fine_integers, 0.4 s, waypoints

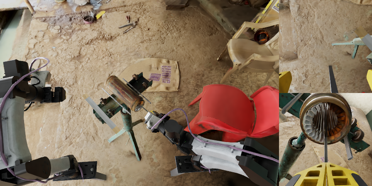R 230 -84 841, 80 55 -25, 58 -60 55, 0. L 272 357 992, 42 0 -91, 1 -100 0, 94. Camera -92 -19 1583, 52 -2 -86, -6 -100 -1
23001,-8372,84070,20490,14065,19174,0,27212,35724,99177,30658,200,6770,9440

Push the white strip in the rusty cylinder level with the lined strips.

23410,-8038,84053,20445,13995,19317,0,27205,35718,99181,30655,204,6770,9440
